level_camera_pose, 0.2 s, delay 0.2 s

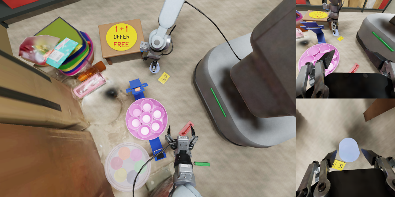R 46 903 421, 0 100 0, 21 0 98, 80. L 148 665 19, 10 54 83, 99 -16 -1, 91. Camera 937, 0 98 21, 100 0 0
R511726355500600500521500598080 L537666255510554583599484499091

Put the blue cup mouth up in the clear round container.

R511725355500600500521500598043 L537666255510554583599484499092
